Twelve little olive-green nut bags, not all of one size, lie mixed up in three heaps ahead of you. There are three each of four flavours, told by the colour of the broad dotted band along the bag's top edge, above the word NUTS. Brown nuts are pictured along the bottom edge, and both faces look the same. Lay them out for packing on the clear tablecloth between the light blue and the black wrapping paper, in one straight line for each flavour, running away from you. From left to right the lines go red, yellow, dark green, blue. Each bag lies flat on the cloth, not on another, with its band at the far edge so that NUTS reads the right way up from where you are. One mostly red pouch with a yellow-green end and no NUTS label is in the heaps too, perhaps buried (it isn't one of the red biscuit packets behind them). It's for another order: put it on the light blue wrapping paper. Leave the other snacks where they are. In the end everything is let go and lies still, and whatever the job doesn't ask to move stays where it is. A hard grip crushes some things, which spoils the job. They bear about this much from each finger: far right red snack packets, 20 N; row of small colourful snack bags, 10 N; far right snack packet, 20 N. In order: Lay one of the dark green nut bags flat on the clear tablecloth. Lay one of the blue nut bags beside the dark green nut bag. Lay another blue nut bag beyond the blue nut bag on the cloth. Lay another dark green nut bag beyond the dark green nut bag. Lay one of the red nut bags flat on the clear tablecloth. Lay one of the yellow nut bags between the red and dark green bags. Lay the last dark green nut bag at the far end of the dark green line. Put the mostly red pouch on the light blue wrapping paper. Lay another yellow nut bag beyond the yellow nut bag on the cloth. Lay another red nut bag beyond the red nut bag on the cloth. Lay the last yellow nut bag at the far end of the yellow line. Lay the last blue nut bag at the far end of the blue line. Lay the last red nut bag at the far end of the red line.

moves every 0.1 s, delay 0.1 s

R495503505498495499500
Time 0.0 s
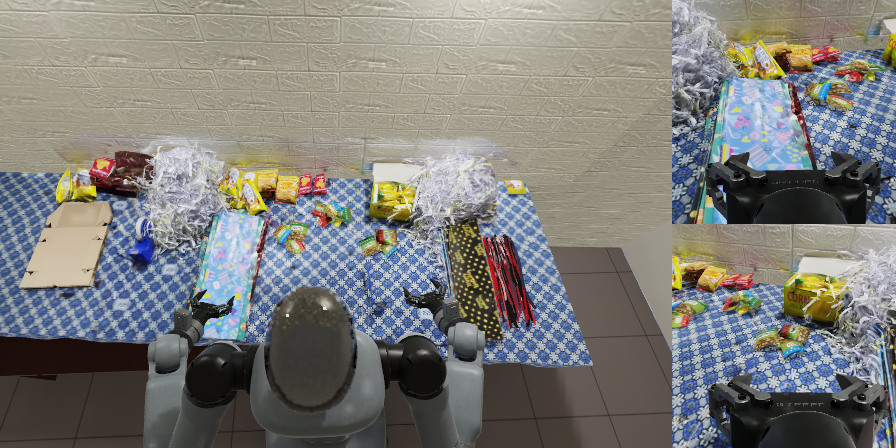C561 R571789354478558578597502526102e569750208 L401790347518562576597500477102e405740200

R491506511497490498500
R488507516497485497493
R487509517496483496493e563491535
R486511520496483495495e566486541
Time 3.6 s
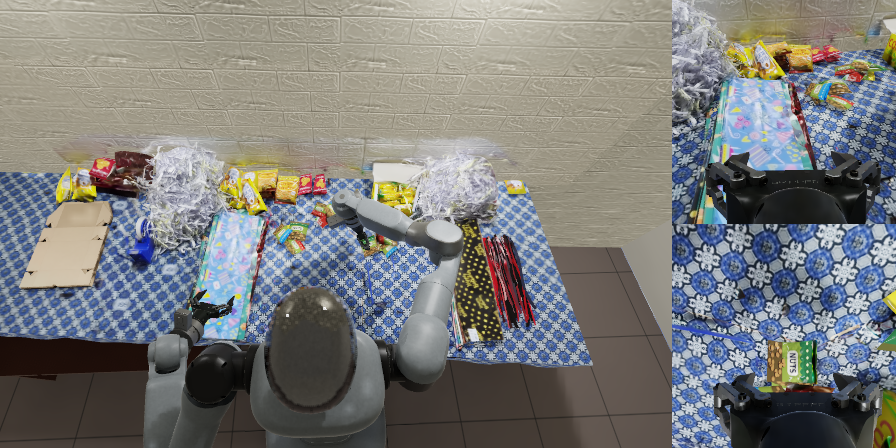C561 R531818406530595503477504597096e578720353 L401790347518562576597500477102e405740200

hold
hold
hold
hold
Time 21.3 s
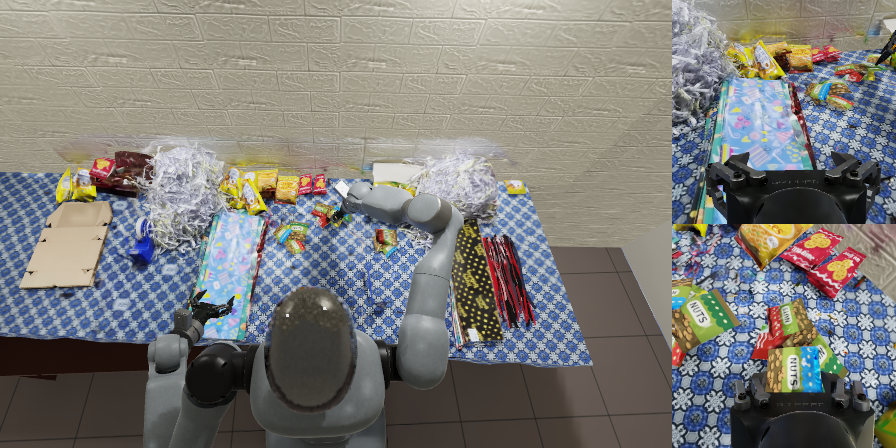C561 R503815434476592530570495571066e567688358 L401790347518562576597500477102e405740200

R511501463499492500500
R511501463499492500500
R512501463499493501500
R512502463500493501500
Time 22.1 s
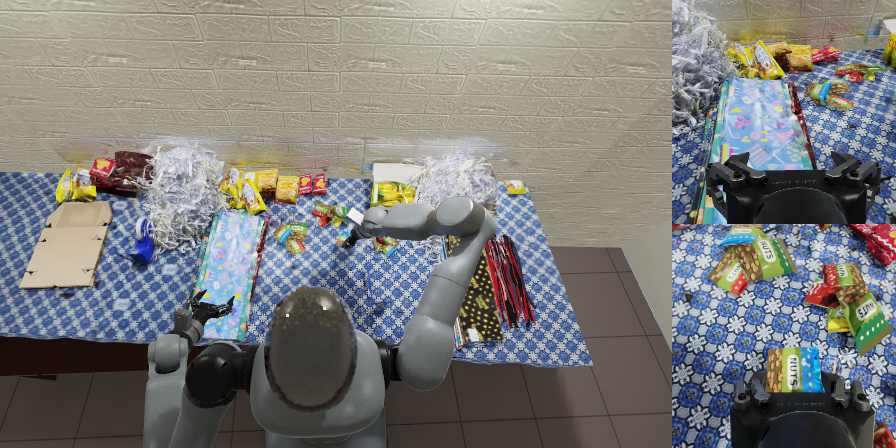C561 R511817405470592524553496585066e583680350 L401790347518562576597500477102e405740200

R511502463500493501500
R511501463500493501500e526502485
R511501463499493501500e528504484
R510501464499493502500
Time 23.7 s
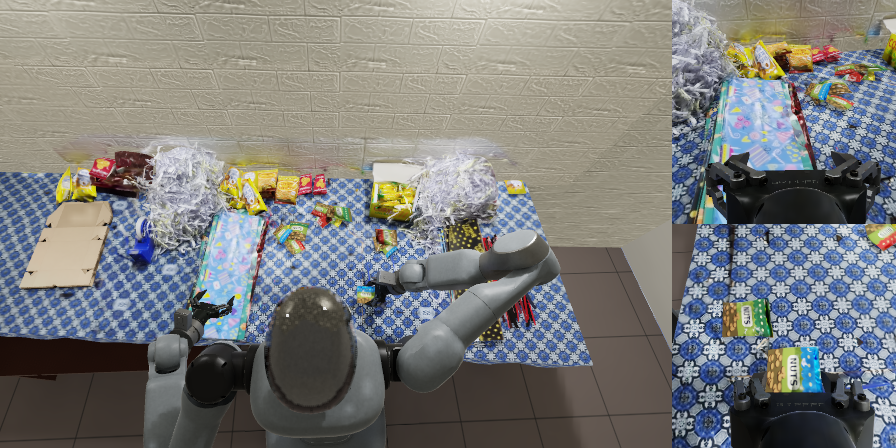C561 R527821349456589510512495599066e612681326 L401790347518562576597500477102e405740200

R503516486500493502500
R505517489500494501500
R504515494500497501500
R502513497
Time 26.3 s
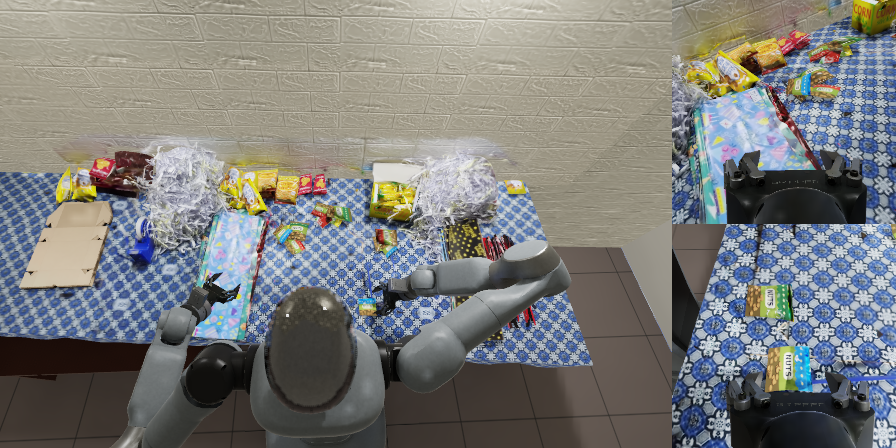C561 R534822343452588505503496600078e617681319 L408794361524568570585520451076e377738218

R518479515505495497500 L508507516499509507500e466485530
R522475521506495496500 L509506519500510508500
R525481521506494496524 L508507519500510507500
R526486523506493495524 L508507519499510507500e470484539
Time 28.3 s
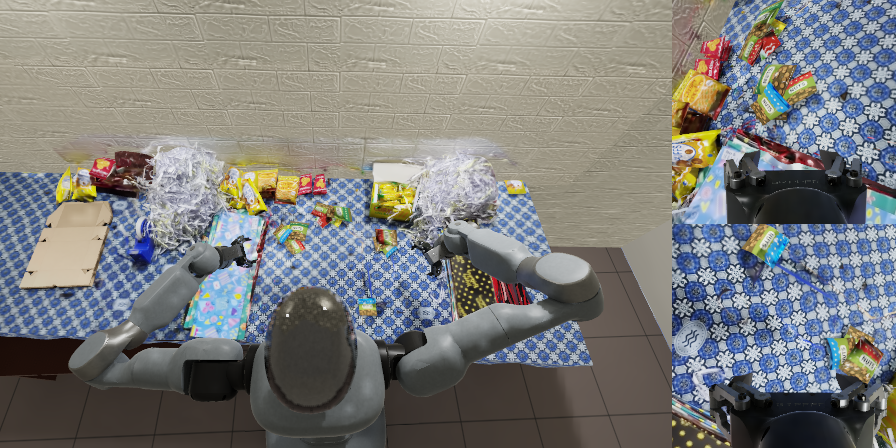C561 R578801375480597517450475583102e619666303 L425804393532582548524542412076e353731281

R517493514506487490500 L510508532498515508500
R514494511505489491500 L511508531497516508500
R511495507503491492500 L509509530497516508500
R506497504501495495500 L508508527496516507500
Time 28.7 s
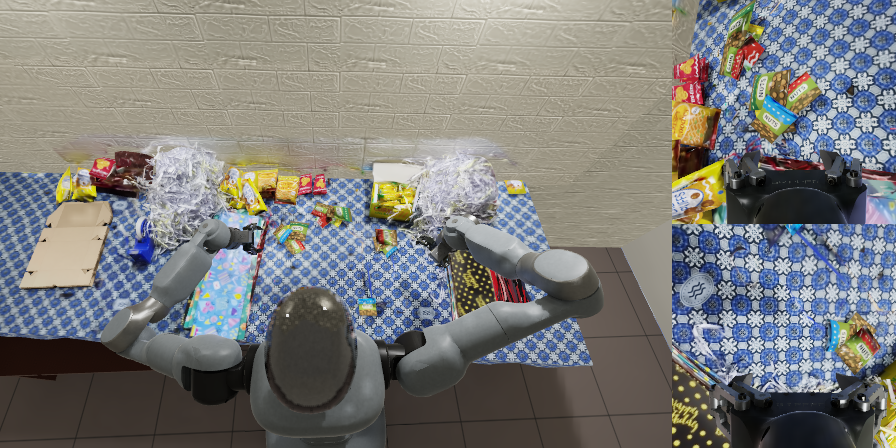C561 R585798380490597521434478572102e618664304 L431807405532587538497541409076e361740298

Re504505497 L506508524496516507500
Re506508495 L505506522496515507500
L505507519496516506500
L504506517496516506500
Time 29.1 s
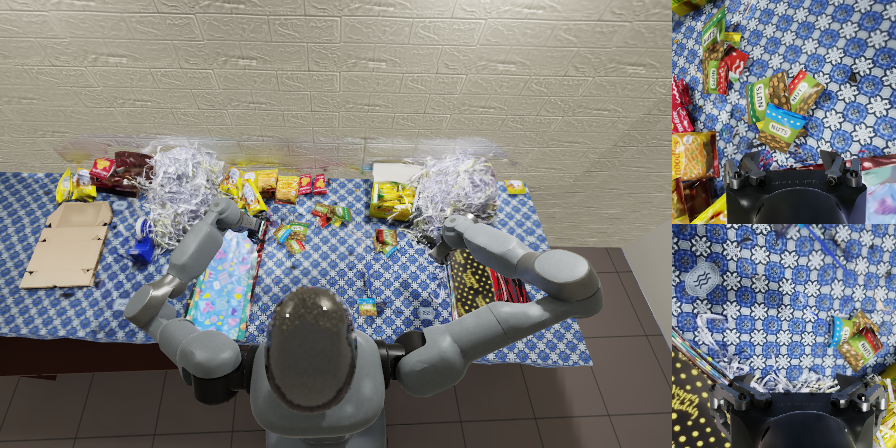C561 R586798381492597521431479570102e618664304 L435809413531592525471535411076e370742315

L501506515495516506500
L500503509497509503500
L499503508497508503500e508484521
L499505507496512504500e511481525
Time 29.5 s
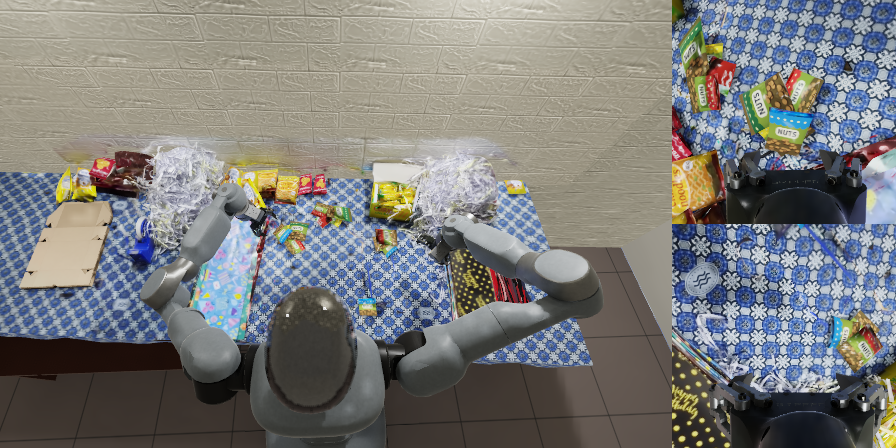C561 R585798381492597521431479570102e618664304 L437811418529594515452528417076e378740326

L501501509497510503500
L499503506496509502500
L499503504496511502500
L501501506497510502500e513482520
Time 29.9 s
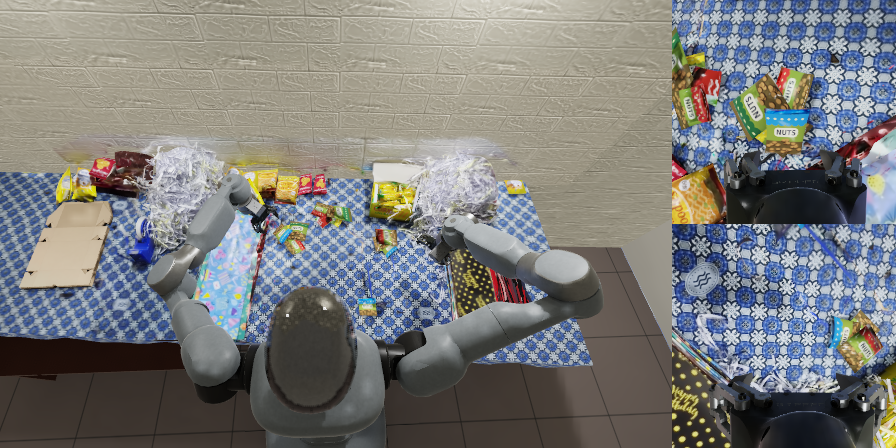C561 R586798381492597521431479570102e618665304 L438812420527596506438522425076e383735334

L499502505497508502500e510479518
L497503506497508502500
L499503505497508501500
L499502503498504501500
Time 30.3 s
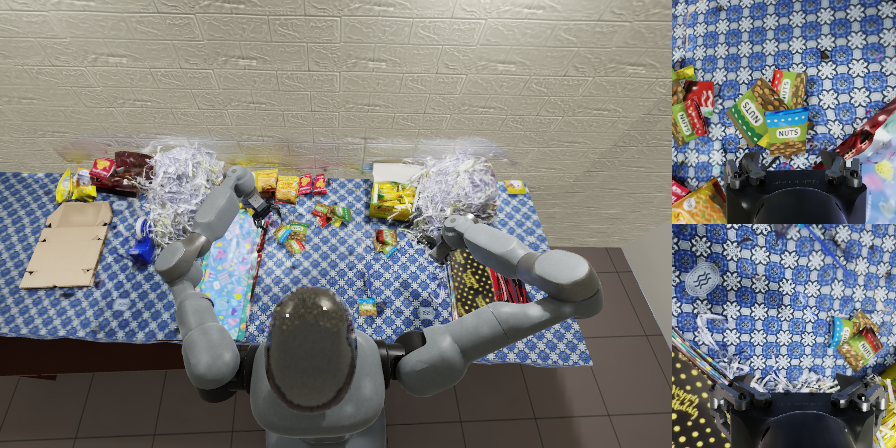C561 R586798381492597521431479570102e618665304 L439812422526597498427518434076e388729341

Re503503497 L498501502e501488505
Re503503497 Le498489503
L496500500
L498500500
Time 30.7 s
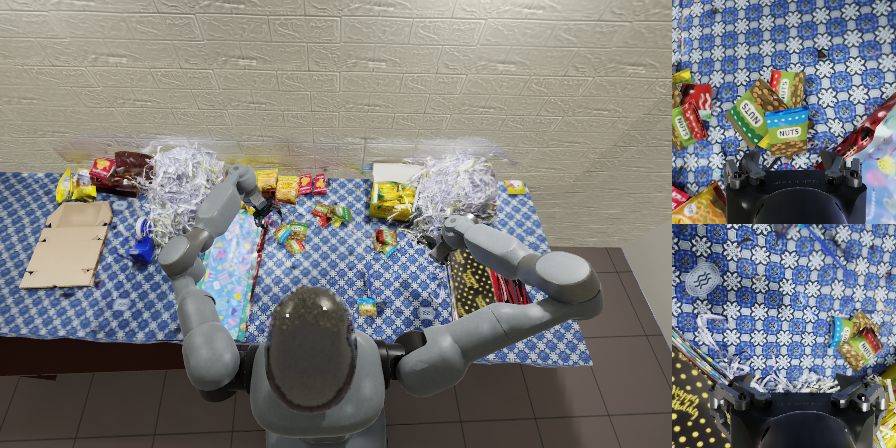C561 R586798381492597521431479570102e619665303 L439812422525597496426517435076e390727343

hold
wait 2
L503512500
L506524500
L507531498
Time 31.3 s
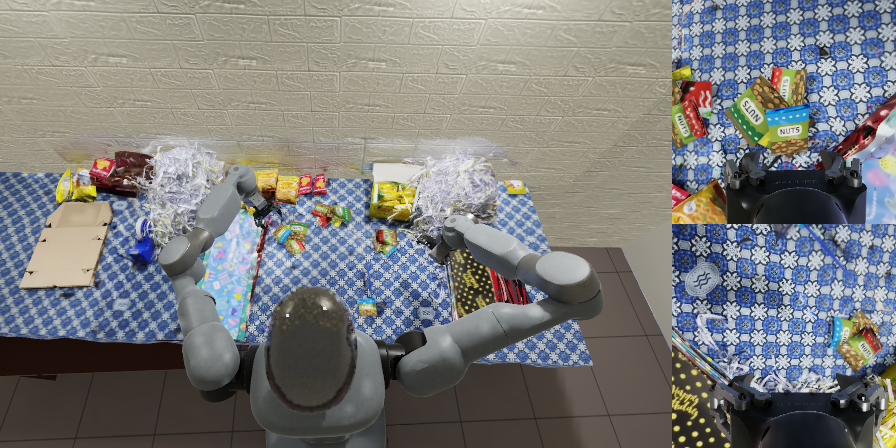C561 R586798381492597521431479570102e619665303 L439815423525597497426517435076e391727343

L506530498
L505525499499500500495e509501505
L505522498499500500495e507499505
L501515500500500500495
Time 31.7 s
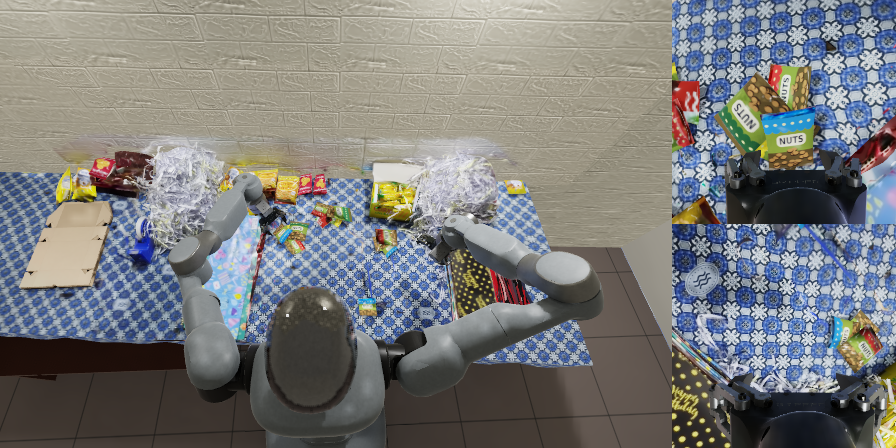C561 R586798381492597521431479570102e619666303 L443826422525597496426517435074e395730345

L501510500500500500495
L500507499500500500495
L501504499500501500495
L500501500500501500495
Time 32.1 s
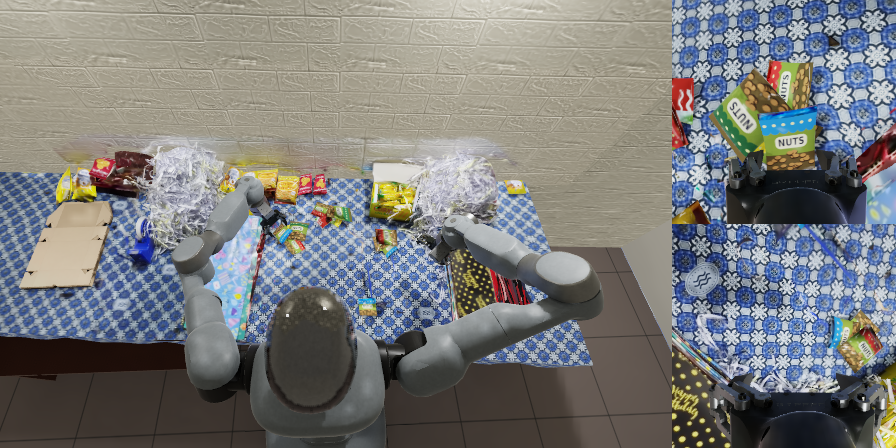C561 R586798381492597521431479570102e619666303 L443830422526597496426517435068e397731345

L500501500500500500495
L500501500500500500495
L500500500500500500495
L500500500500500500495
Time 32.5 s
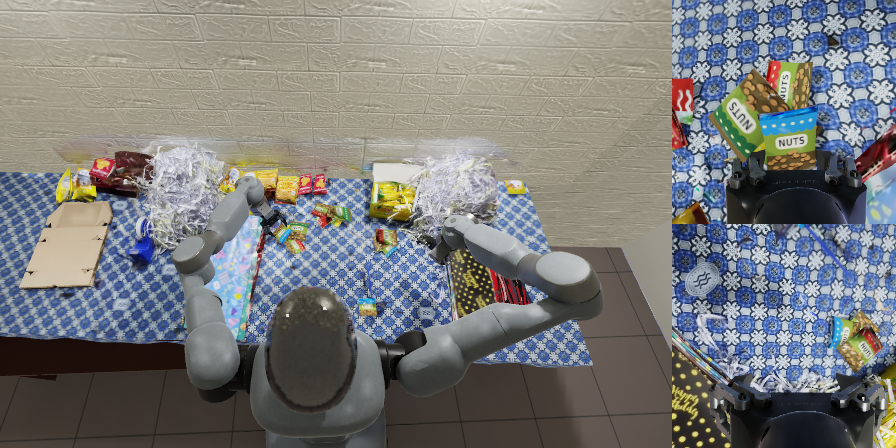C561 R586798381492597521431479570102e619666303 L443830422526597496426517435063e397731345

L500500500500500500495
L500500500500500500508
hold
hold
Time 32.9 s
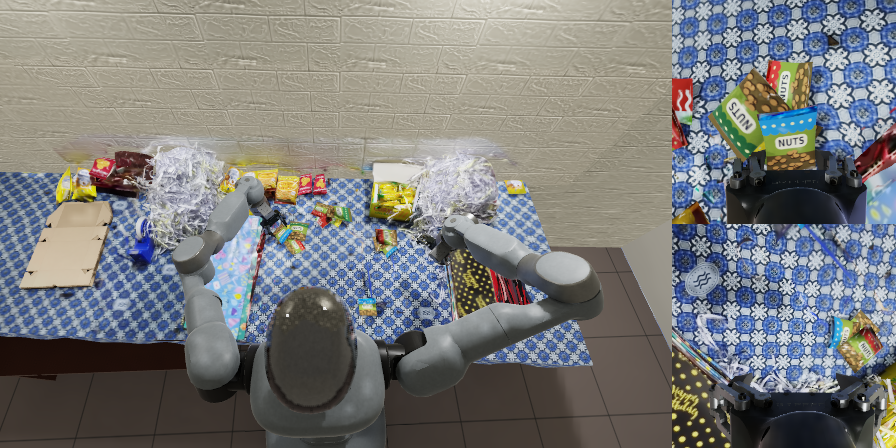C561 R586798381492597521431479570102e619666303 L443830422526597496426517435062e397731345

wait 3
L498490500
L496481501
L497468502
L501461502e486478500
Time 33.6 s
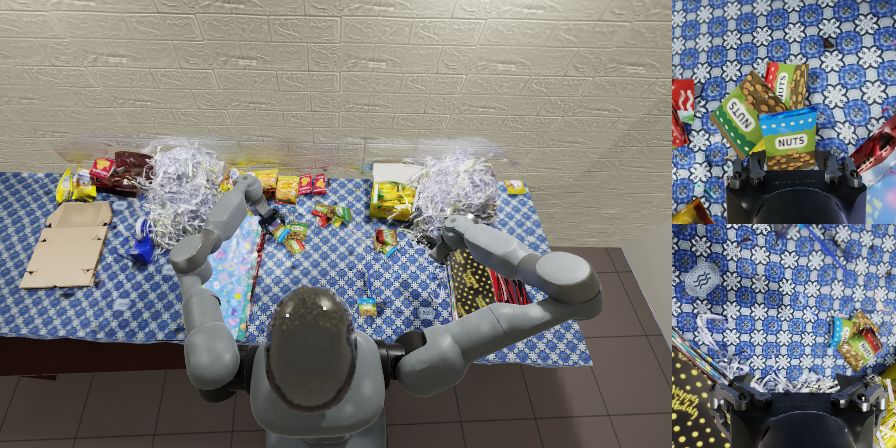C561 R586798381492597521431479570102e619666303 L442825422525597496426516435062e395729345

L503474502e491483501
L501491501
L500502497
hold
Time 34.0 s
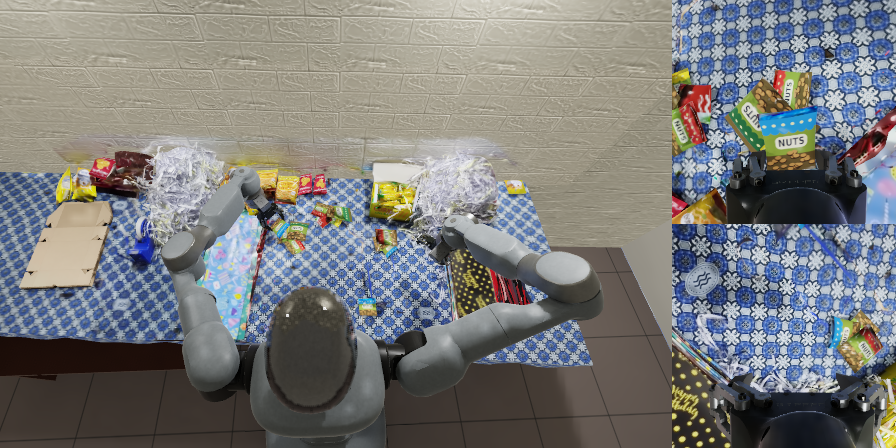C561 R586798381492597521431479570102e619666303 L442817423526597496426517435062e392724345

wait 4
L507498496499495498500
L514496492498491495500
L520496488497488492500
L524496487496486490500
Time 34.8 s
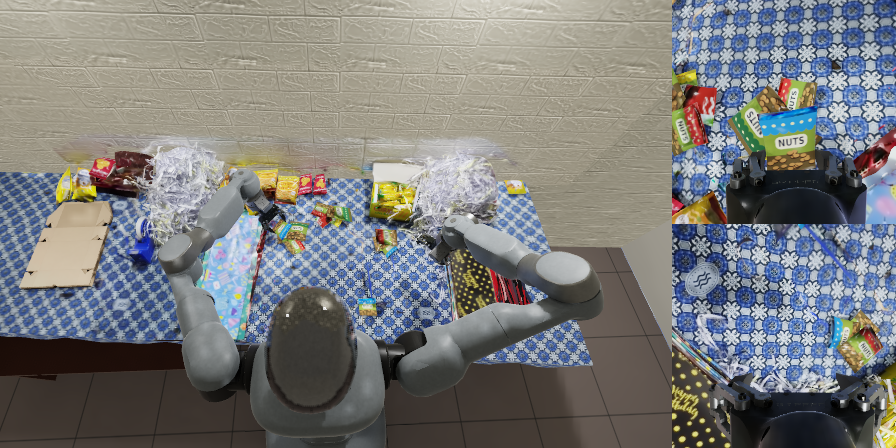C561 R586798381492597521431479570102e619666303 L445816420530595496433518428062e389725343

L527498485495485490500
L529499484494485491500e489504490
L530499483494486491500e490504491
L527500483494486492500
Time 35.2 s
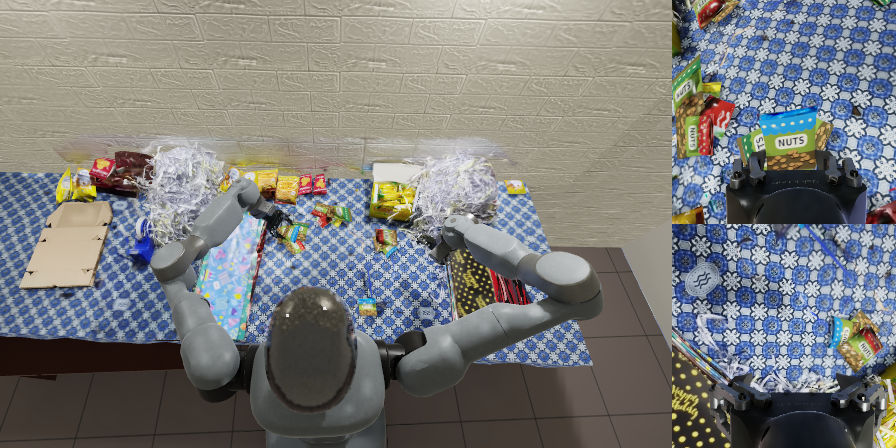C561 R586798381492597521431479570102e619666303 L456816414544590497454519413062e384728339

L527501483493486492500
L529499484492486491500
L529499484491486492500
L527500484491486493500
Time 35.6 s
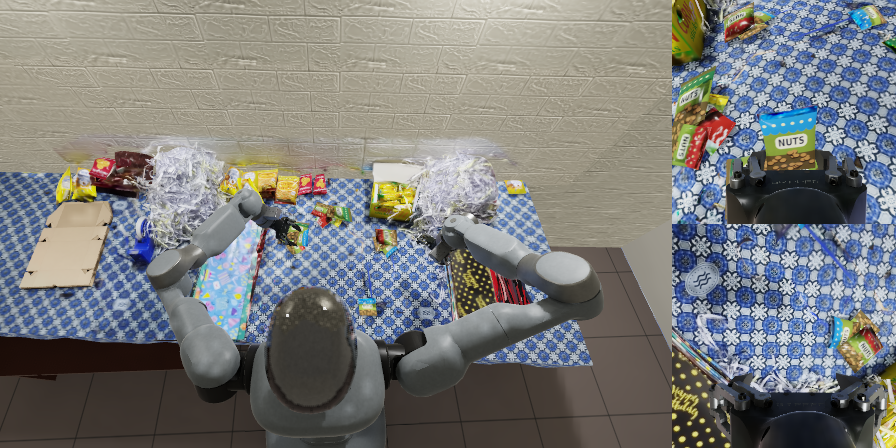C561 R586798381492597521431479570102e619666303 L467816407554584497476512404062e381732334

L529499484491486494500
L528499483490486494500
L529499483490486495500
L527500484490486496500
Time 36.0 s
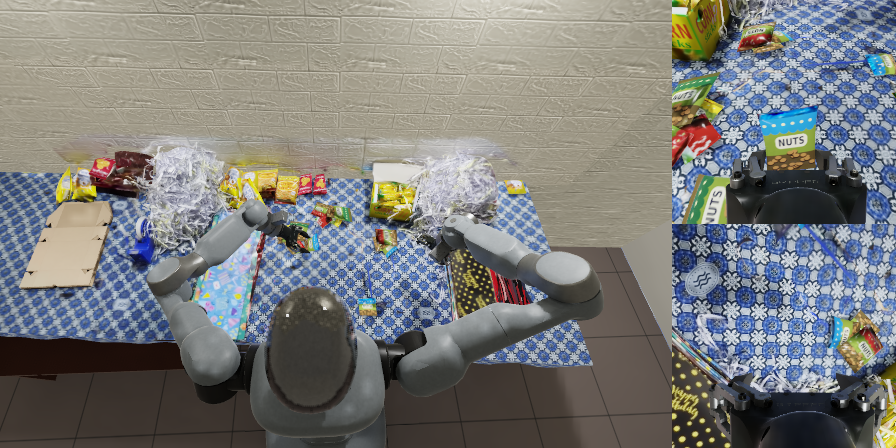C561 R586798381492597521431479570102e619666303 L478816400561579497498498400062e380737331

L529499484489486497500
L529499484489486499500
L530498483489487500500
L529498483489487500500
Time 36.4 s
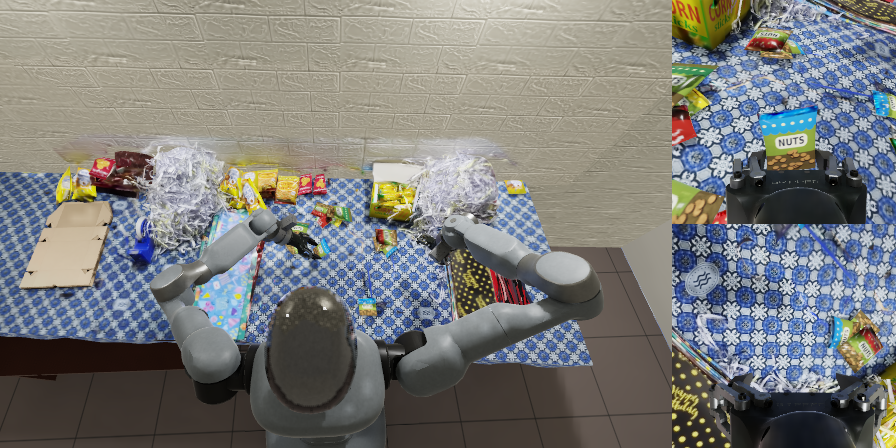C561 R586798381492597521431479570102e619666303 L488817393563578497520481404062e381741329

L529498484489486501500
L527501483489487504500e500447534
L523502484490487507500e507445536
L523504482490487508500
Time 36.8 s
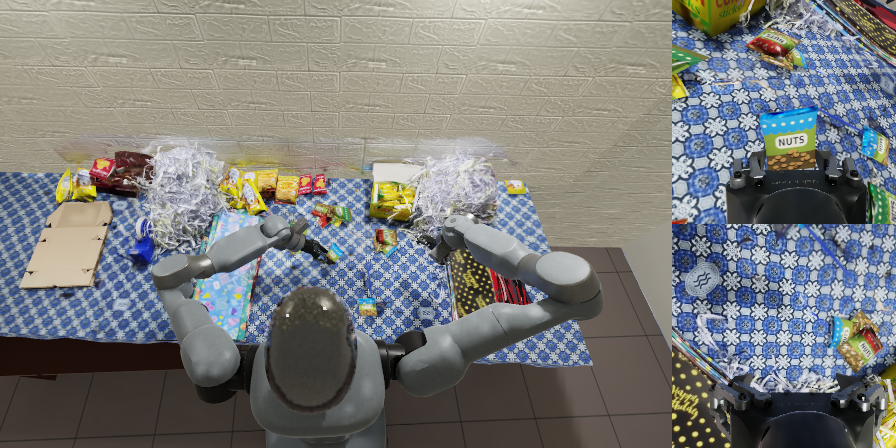C561 R586798381492597521431479570102e619666303 L500816387562578497540465415062e383733335

L525503480491488508500
L525503481491487508500
L526501482491487508500e525489520
L526501483492488509500e528491519
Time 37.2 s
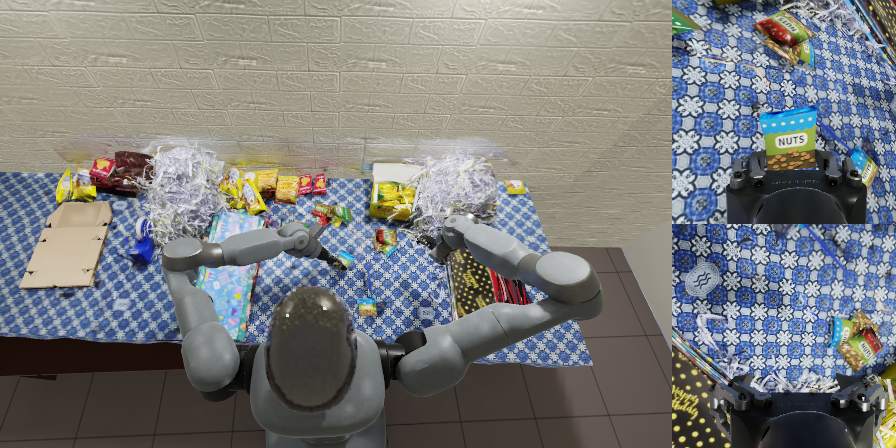C561 R586798381492597521431479570102e619666303 L510818379553584497561459432062e391723345

L526500485493487509500
L527500484493487509500
L526500485494487510500e538490519
L526500487495486510500e541490518
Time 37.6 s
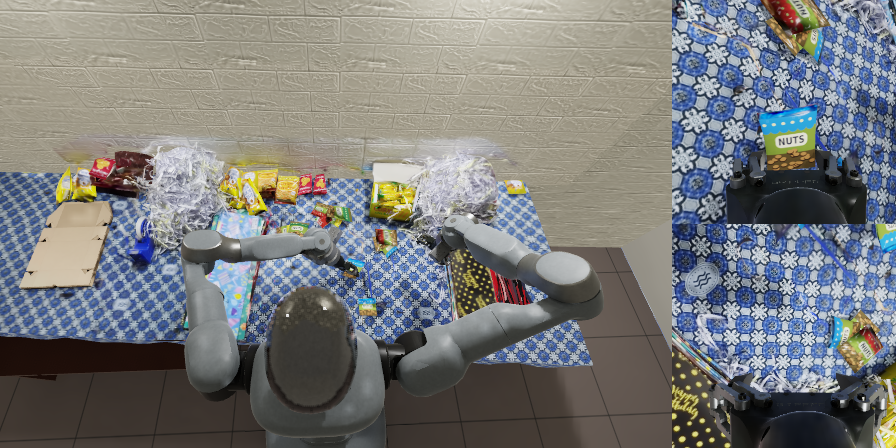C561 R586798381492597521431479570102e619666303 L520819371542591496578462450062e403722351

L519504492496486511500
L517507491496486511500
L515510494496485511500
L513511496496485511500e533531497
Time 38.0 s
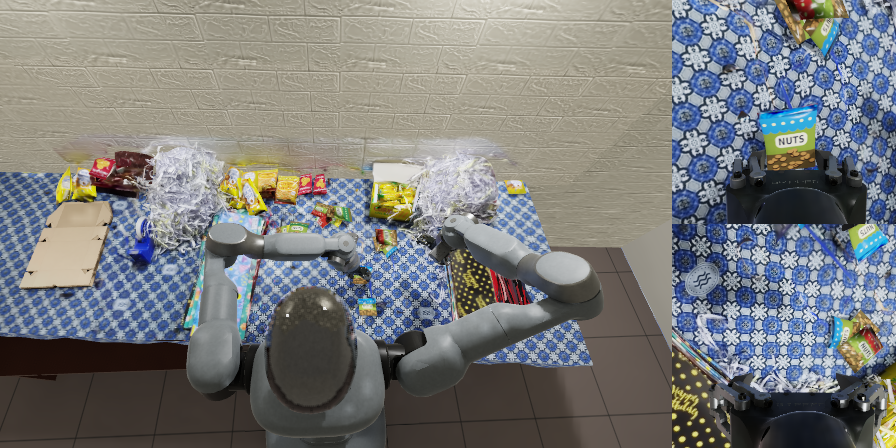C561 R586798381492597521431479570102e619666303 L528821366527596497592473470062e419722356

L508512500497486511500e528538492
L508513498497486509500
L505511501499490506500
L502510502500495503500e510521492
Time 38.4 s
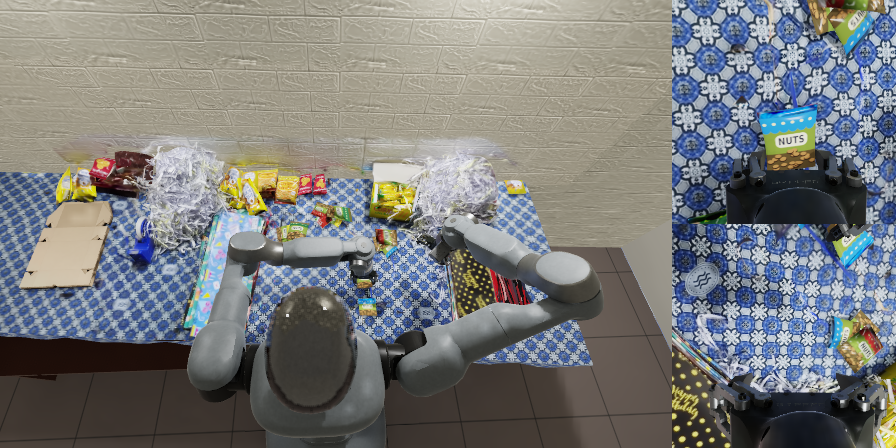C561 R586798381492597521431479570102e619666303 L531826364514599497598486489062e431732354

L500510502500497502500e504523490
L502506499
L502503502
L501504503
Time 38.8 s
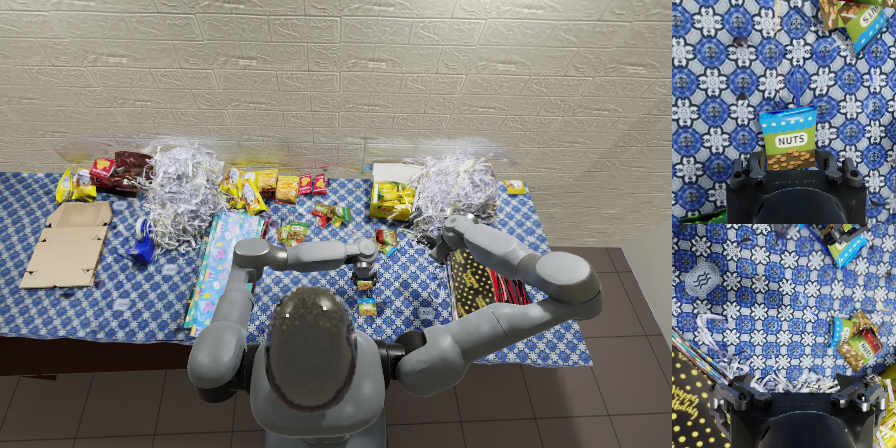C561 R586798381492597521431479570102e619666303 L531830364512599497599488493062e433738351

L501506502e502511495
L500506501e501512494
L500505500
L500502502500500500514
